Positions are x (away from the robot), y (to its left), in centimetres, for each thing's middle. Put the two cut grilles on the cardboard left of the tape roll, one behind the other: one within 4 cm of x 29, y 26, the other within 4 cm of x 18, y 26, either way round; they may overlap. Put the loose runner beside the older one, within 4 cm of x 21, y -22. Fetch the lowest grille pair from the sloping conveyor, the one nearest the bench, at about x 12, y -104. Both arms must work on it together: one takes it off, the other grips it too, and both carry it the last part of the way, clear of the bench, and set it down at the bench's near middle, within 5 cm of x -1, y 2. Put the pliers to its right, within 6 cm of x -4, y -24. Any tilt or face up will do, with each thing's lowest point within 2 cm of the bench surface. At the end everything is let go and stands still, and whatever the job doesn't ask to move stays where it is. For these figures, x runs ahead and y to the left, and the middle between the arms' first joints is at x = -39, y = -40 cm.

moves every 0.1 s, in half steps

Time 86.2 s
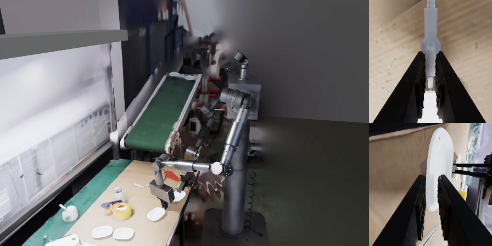C520 R489756625458549424474413459011e550668754 L469760596512598516578500437008e539666544

R499504499
hold
hold
hold
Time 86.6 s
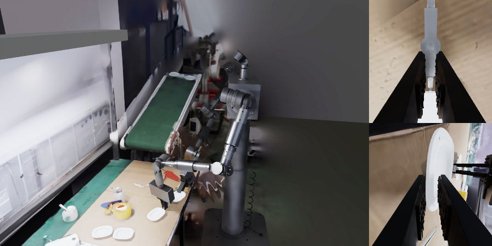C520 R489756625458549424474413459011e549668754 L469761596512598515578500438008e539666544

hold
hold
R500500500500500500520 L500502500500500500540
R500500500500500500520 L500502500500500500540
R500502500500500503506 L500500500500500500525
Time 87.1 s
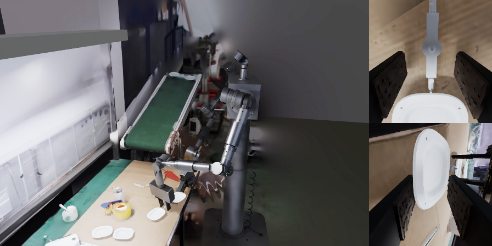C520 R489756625458548424474413459030e550668754 L469761596513598516579500438048e539666544

hold
hold
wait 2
R507494510 L500488500
R510488519 L500476500
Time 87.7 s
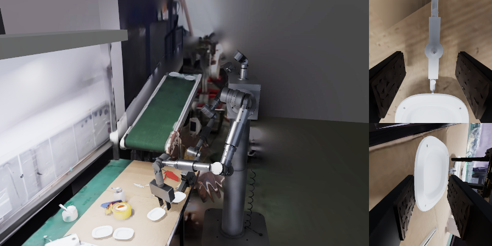C520 R491755626458548423475412459030e551669756 L469760597512598516579500438049e539666544

R511488520 L499474499
R508490520 L499478499
R507492518 L501480499
R507492513 L500484500
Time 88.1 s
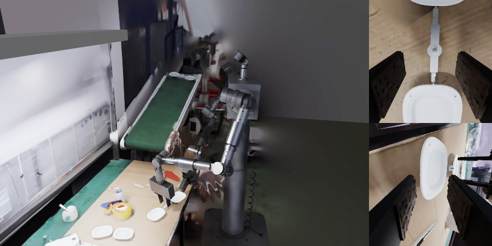C520 R493753629458548423474412459030e553673763 L469755597512598516578500438049e539665543

R504488513 L500482500
R505480514 L500474500
R505478514 L499472499
R505480514 L499472499
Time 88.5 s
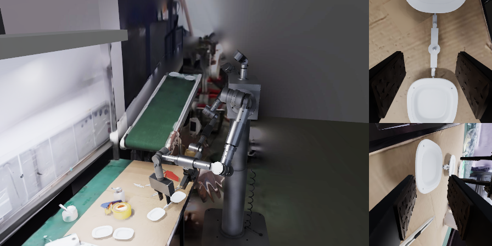C520 R494749632458548423474412459030e555675768 L469749597512598517578500438049e539665542

R505478514 L500472500
R505478514 L500474500
R503490509 L500488497
hold
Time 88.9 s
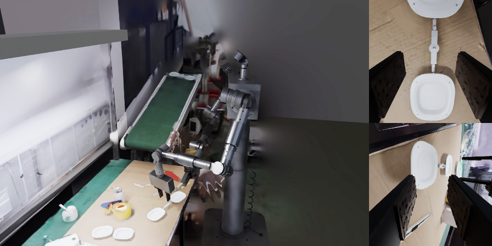C520 R495745634458548423474412459030e557676772 L469745597512598517578501438049e539664540

hold
hold
hold
hold
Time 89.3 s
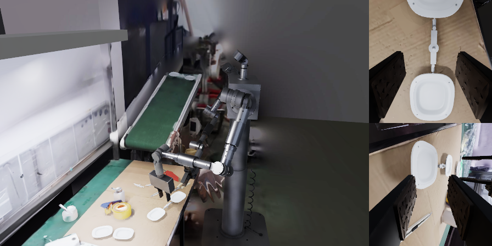C520 R495745634458548423474412459030e557676772 L469745597512598517578501438049e539664540

hold
hold
hold
hold
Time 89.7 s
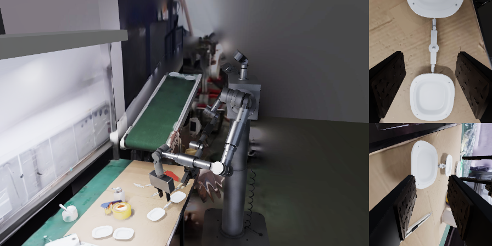C520 R495745634458548423474412459030e557676772 L469745597512598517578501438049e539664540

hold
hold
hold
hold
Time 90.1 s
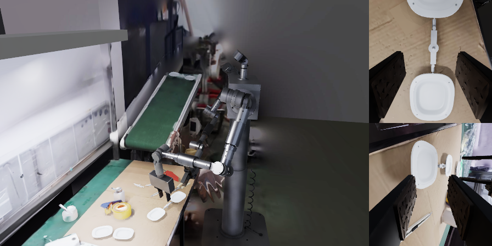C520 R495745634458548423474412459030e557676772 L469745597512598517578501438049e539664540

done
